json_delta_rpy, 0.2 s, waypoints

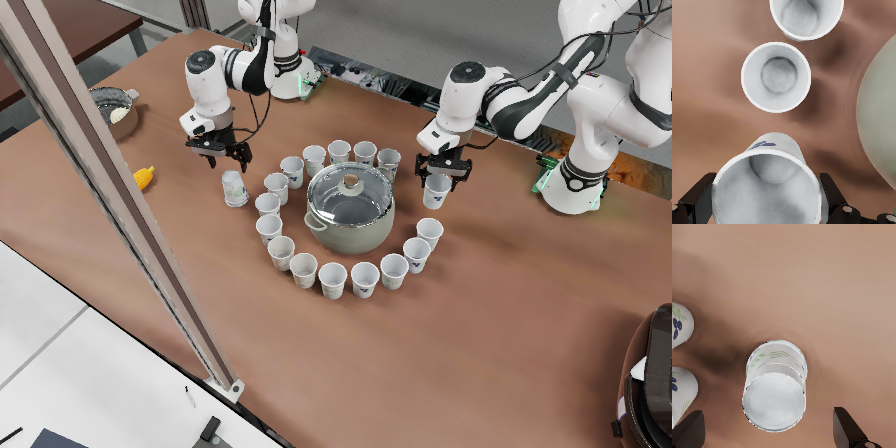R 520 -343 133, 0 0 -100, 35 -94 0, 89. L 301 209 176, 0 0 -100, 38 -93 0, 72. Camera 1142 422 1090, -51 -33 -80, -53 85 -1

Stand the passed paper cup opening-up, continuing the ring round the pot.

{"right": {"position": {"x": -0.4, "y": -1.3, "z": -13.0}, "rotation": {"roll": -0.1, "pitch": 0.0, "yaw": 0.0}}, "left": {"position": {"x": -1.6, "y": -0.8, "z": -41.3}, "rotation": {"roll": -0.2, "pitch": -0.1, "yaw": 0.1}, "grip": 0.36}}
